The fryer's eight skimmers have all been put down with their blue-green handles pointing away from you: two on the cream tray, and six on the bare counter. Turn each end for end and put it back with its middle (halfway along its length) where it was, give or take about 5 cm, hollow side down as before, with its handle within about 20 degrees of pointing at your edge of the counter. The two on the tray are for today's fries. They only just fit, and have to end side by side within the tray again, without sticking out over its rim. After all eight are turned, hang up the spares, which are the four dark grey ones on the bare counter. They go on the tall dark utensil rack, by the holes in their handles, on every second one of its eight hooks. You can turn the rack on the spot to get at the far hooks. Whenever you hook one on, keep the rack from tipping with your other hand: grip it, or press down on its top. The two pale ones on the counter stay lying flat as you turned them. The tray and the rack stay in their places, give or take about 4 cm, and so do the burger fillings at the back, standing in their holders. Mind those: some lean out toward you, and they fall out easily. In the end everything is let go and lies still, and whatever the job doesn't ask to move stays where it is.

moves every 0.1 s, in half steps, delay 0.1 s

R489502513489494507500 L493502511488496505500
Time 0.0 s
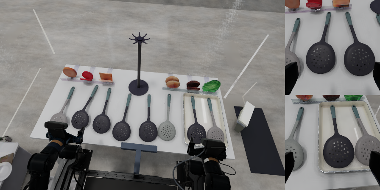C557 R577676300516558580598495483100 L423676316506559581599505489100

R480502526477488514500 L486502519477492510500
R467504541464482521500 L477504534463488515500
R456502550458482526500 L472500543457486518500
R449504559454482526489 L466502551455486516489
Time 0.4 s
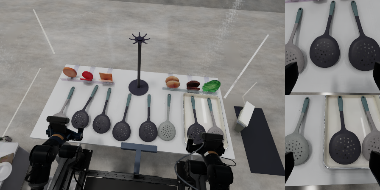C557 R574677304507570571600500491100 L421678319499571571599509492100

R445506563454484522489 L465502555457488514489
R440512566453484518483 L461506564459490512483
R438514570455490516488 L458508568459492510488
R438518576459494508483 L458514574460494506483
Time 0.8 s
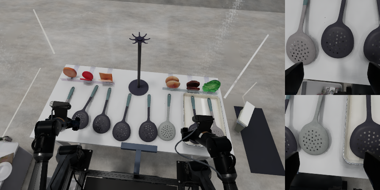C557 R564678313490587549599512499082 L415680327488587548599515497082

R433522582460492506488 L457518578464492503488
R423528587464496505483 L449526585466494501483
R420534589466496503488 L443530587468496499488
R412544592470498499483 L438538594472498496483
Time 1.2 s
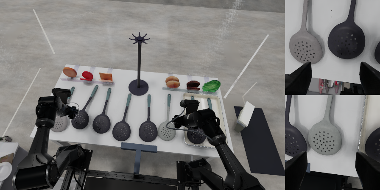C557 R554683325487595527599513501060 L408683338486596526599515498060

R408550594474500496488 L438546596475500494488
R402560597479502494494 L435558602477500492494
R400566601483504491500 L433562606483500489500
R400574599489506489500 L433570606487500487500
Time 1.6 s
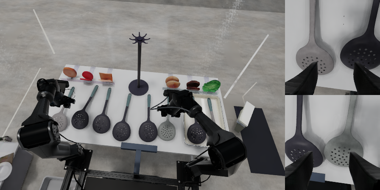C557 R538692340489599510599511500047 L397692353489599508599511496047

R402580599493506489500 L433574602491502487500
R411578586497506488500 L438574592493502489500
R420574575499504488500 L443570581497502488500
R452548548501504492500 L465546553499500492500
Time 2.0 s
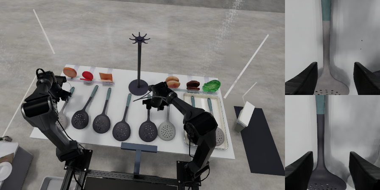C557 R522705355495600504600505497047 L386705368496600500600504495047

R478524526 L484522527
R497508510 L497504512
R501502508 L499498510
R503502508 L499500510
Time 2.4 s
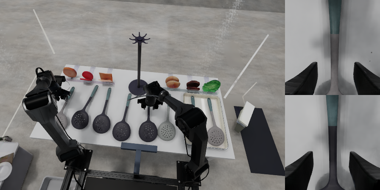C557 R518709358497600504600503496047 L383710372498600499600502495047

R503502508 L501500508
R500502504 L501500506
hold
hold
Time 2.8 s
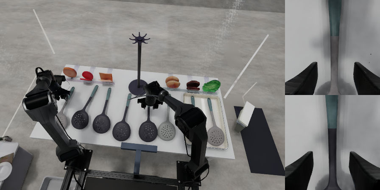C557 R518710359498600505600502496047 L383709373499600500600501495047

hold
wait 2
R499520494486500505500 L499520494486502505500
R501538486471502511500 L499538486471502509500
R498554482465502513500 L496554480463500509500
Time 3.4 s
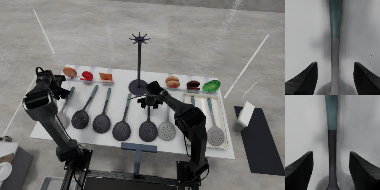C557 R518711360497600503600503495047 L382711374498600498600502495047

R498558478463502513500 L500558478463500509500
R496552480471500509500 L500552480470500507500
R497544484478498506500 L503544486478500504495
R497526488486498503485 L503526490486500503485
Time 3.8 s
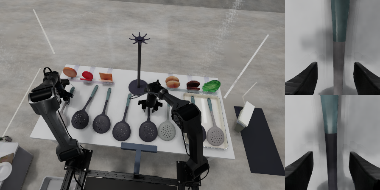C557 R518721358492599488599507493047 L381721372494598482600505494046

R497512490490498503485 L503510492490500503487
R497500492494500503460 L503500494494500503462
R499496492494500503467 L503498494496500502467
R501496492494500503482 L503498492494500503481
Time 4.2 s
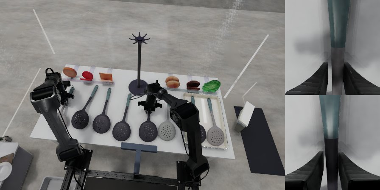C557 R517723358492598485599507493016 L381723371494598479600505494016

R501496492494500503486 L505498492494502503486
R499498492496500500486 L503498492496502500486
R499498492496500500486 L503500492496502500486
R499500492 L503500494
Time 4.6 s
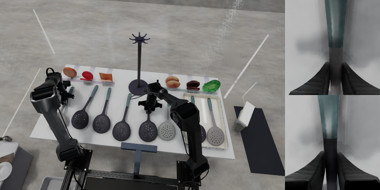C557 R517723358491598484599508493014 L381723372493597479600506494014

R499500494 L503500494
R502500496 L503500494
R502500496 L503500494
L503500494
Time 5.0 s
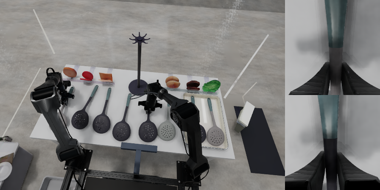C557 R517723357491598483599508493014 L382723371493597478600506494014

L502500496
hold
hold
R499472490504500502490 L499470490504500500490
R498442482508500503490 L498442482508498501490
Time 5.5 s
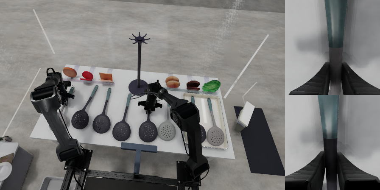C557 R517723357491598483599508493014 L382723370493597477600506494014

R492406477521484508490 L504416472520474500490
R482382479531468513490 L505402469530450499490
R475386484539438513490 L509422471532420495490
R475398490543416508490 L516444475529400489490
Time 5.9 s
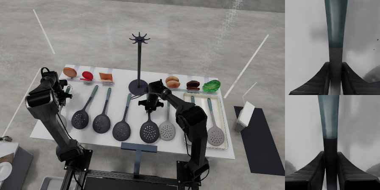C557 R516709353487599490599513503014 L384711364495598483600506506014

R481422494542400500490 L516466480525388486490
R488440497542392494490 L513474487521384486490
R496460500537390487490 L503480492517382488490
R500472504535388483490 L498484496513382489490
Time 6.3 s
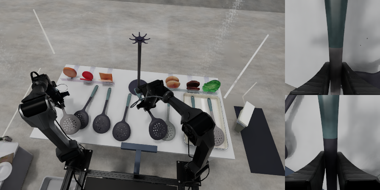C557 R513697350487599502583510555014 L388706357509599491581498559014

R507486507530388479490 L490488497509380491490
R509494509526388478490 L486490499507380493490
R509502509522388476490 L480492502504378496490
R507508509518386474490 L476494502502378496490
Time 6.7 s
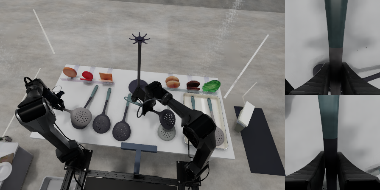C557 R514696350493600507535496593014 L389705353518598497531497595014

R507514511514386475490 L472496504498378496490
R505520512510386473490 L468498507498378496490
R507530513506386471490 L467500513498378496490
R507534515503386470490 L467500517497378494490
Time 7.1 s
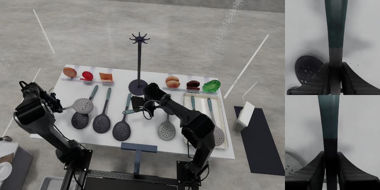C557 R515698350501600509473491596014 L387706350520598502469505595014

R508534521501386468490 L468498525499378492490
R508534527501388466490 L469500533501378492490
R507546539499392464490 L470518545503382492490
R504556550497398462490 L471536553505386492490
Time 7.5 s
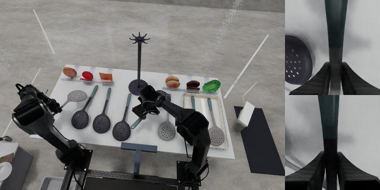C557 R517705351512599509422504563014 L385707352520598509420512558014

R498568550497424468490 L474560550508416499490
R496574547498450476490 L478572548511444507490
R491566539503474488490 L481568538509470511490
R489556535506484497490 L485558533509482513490
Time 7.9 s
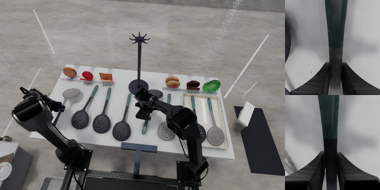C557 R519717356525596509407522528014 L384717356516597516403513522014

R487530529508490501490 L484532525509488511490
R488512525508492503490 L484514522509490509490
R490500521508494503490 L484502520507490505490
R492498521508494503490 L483500518506490503490
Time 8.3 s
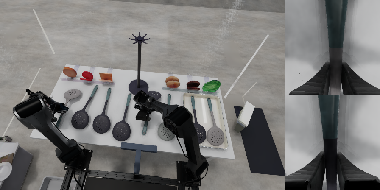C557 R519723357526596509406523525014 L384722358512598517402509519014

R492498521508494503490 L485500517506490503490
R492498519508494501490 L483500518506492503490
R493498517506496501490 L485500515504492504490
R495498510 L489498511504494504490
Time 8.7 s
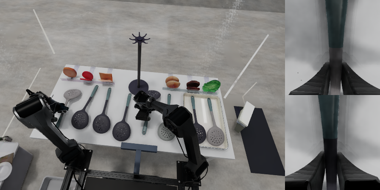C557 R518723358525596511405522524014 L383723358512598518402509518014

R497498506 L491496509
L494496505
L498496502
hold
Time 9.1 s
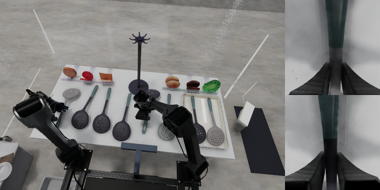C557 R518722360525596513405522523014 L382723359510597520401507515014

hold
R500500500500500500522 L498498500500502500522
R500500500500500500522 L498498500500502500522
R500500500500500500517 L500498500500502500518
hold
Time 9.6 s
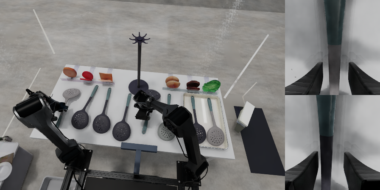C557 R518722360525596513405521523034 L382722360510597520401507515034

hold
hold
hold
R504458498507512505500 L506462499502518502500
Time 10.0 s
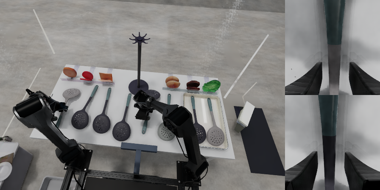C557 R518722360525596513405521523035 L382722360510597520401507515035

R506416499513522511500 L512422499502534504500
R530400501520558518500 L528420504501570508500
R554404501522590524500 L543440506497600514500
R572436500518614526500 L559474511495620516500
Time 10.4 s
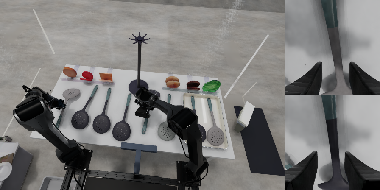C557 R519711361521596518409512539035 L384713362512597521407503537035

R580464495512624527500 L566490514496626518500
R577490489506626526505 L568498518495628516505
R573502486504626524505 L568504518495628516505
R565508482502626522505 L566508516497628514505
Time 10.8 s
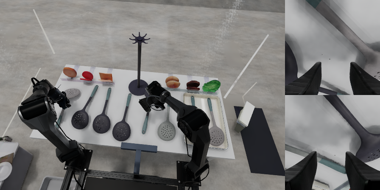C557 R531705363518597515451495587038 L394710365514598512451496587038

R559512483502628522500 L564510516497628514500
R551512481500628522500 L560508517499628514500
R545512482500628522500 L558506519499628514500
R537512485500626522505 L552502520499628516505
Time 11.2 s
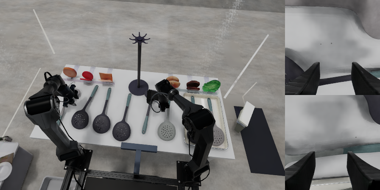C557 R541707362515599506518491598041 L404711369512599504520494598041

R531510487500626520505 L548500520499628516505
R525508492502626520500 L542500522500628518500
R520506494500628520500 L540498523498628518500
R516504499500624520500 L534498523498624518500
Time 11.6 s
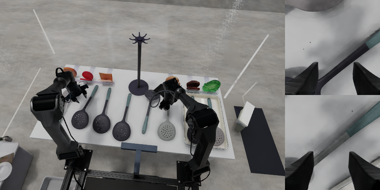C557 R547709361508600499577494564045 L412710374505600500579496561045

R512504501500620520500 L530496523498620520500
R508502503500606518500 L526496522496608518500
R504502504500596518500 L522496522496596518500
R500498502499562512500 L513498513495562512500
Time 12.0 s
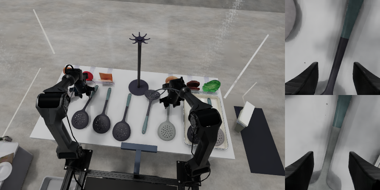C557 R550710361499600497600501506045 L418709379496600500600504501045

R498498498499534508500 L504500504497532508500
R496496496501514506500 L498502498496510504500
R496496496500508504500 L498504496
R496496496500506504500 L498504496
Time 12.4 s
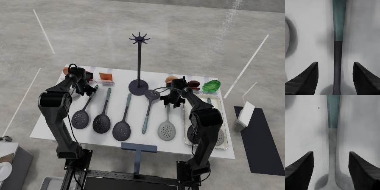C557 R550710362496600498599504487045 L419709380493600501598507481045

R498496496 L498504496
R498498496 L500502496
hold
hold
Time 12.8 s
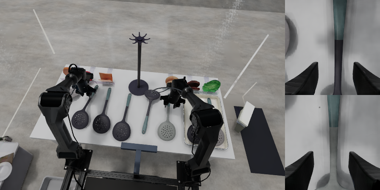C557 R550710361494600498599505486045 L419709380492600500598507480045

hold
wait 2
R499518492489500509500 L499520494489500513500
R499538486476502520500 L499538488480500526500
R497556484470502527500 L497554486475500532500
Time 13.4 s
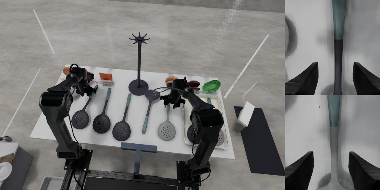C557 R550710361491600497598508483045 L419711379489599497597510479045

R495566484468500527500 L495558486475498532500
R493558489474496520500 L493554491480496526500
R493550493481496514500 L495548494485496517500
R494532497487494507486 L496530496493496509487
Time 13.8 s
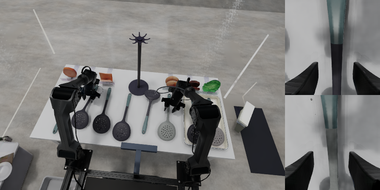C557 R549720359478596483596518479045 L419721377473595484594523476045

R496518496492496503486 L498514498496496504487
R498508498496496502460 L498502500500498502460
R498504498496496500467 L498500500500498502466
R498504498496496500482 L498500498500498502481
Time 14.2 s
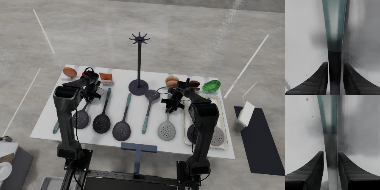C557 R549723359477595480596519479016 L419723377471594481594524475016

R498504498496496500486 L500500498500498500487
R498504496496496500486 L500500498500498500487
R500504496496498500486 L500500498500498500487
R499504494
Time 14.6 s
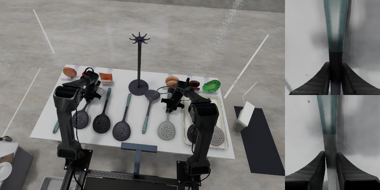C557 R549723360477595480596519480014 L418723377470594481594525476014

R499504494
R499504494
R499504494
R499502494
R500502496
R500504496
R500504496
R500502496
R500502496
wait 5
R499472490506500499490 L497470490506500497490
R496444480510500501490 L496442480510500497490
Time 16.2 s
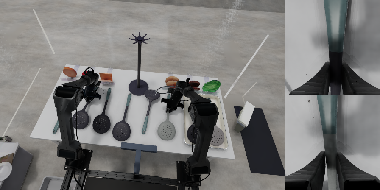C557 R549723359477595479596519480014 L418723377470594481594525476014

R476424456516482503490 L493436444509480491490
R453410448524464504490 L492442414507460483490
R433424442529434506490 L496474386496432478490
R424446436529414506490 L501498375490416477490
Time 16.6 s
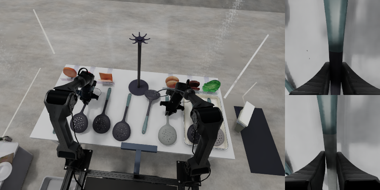C557 R544715350478595478597521491014 L418715367477596481597521489014

R429460444531400505490 L512508383486404477490
R438462455533394505490 L521508392484400479490
R450452480541392506490 L523498418489396485490
R456442498545392508490 L522492436491394489490
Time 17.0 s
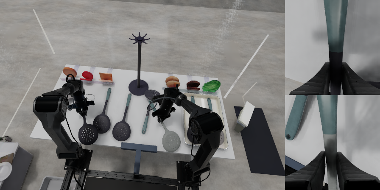C557 R533710338486596477586523545014 L419716347502595468591512539014

R465436513547392506490 L513480467497392494490
R472434523549394504490 L507472489502392498490
R483438530546392500490 L493468509502390504490
R489442533544392498490 L483466518503390508490
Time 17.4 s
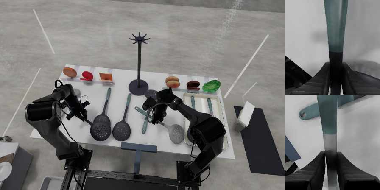C557 R528704335494599487545514588014 L421713340522593472554512583014

R501458532535392491490 L477478512493388509490
R513470529531392485490 L476490504485390507490
R525484530522392480490 L482502500476390502490
R533492529518392474490 L486508501472392498490
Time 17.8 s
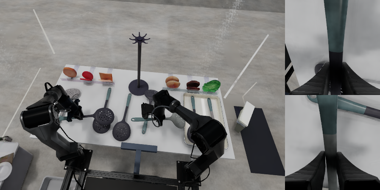C557 R530702337505600497487503599014 L418710341531594483496519598014

R543500528511394469490 L493508517471392492490
R547506530507394465490 L497506530473392488490
R550512538503396464490 L499500556478392484490
R550516544499396462490 L497494579484392483490
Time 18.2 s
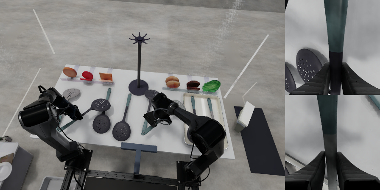C557 R538704338523597504436512576014 L417710342542590489443535574014

R547532554499400468490 L493508601493398487490
R544548562498402474490 L490522611497402492490
R527560560503428494490 L492546589502430504490
R513564553509454507490 L494560565505456514490
